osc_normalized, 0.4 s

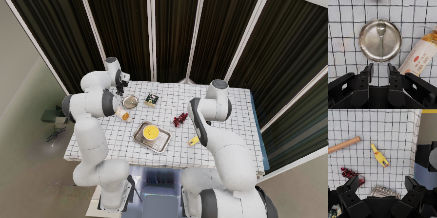R 333 -256 311, -1 -1 -100, -100 1 1, 85. L 634 322 131, 0 -2 -100, -100 4 0, 27. Camera -186 -40 1223, 54 2 -84, 7 -100 2

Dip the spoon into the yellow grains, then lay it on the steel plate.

[0.000, 0.000, 0.000, 0.000, 0.000, 0.000, -1.00, -0.003, -0.001, 0.014, 0.000, 0.000, 0.000, 0.35]
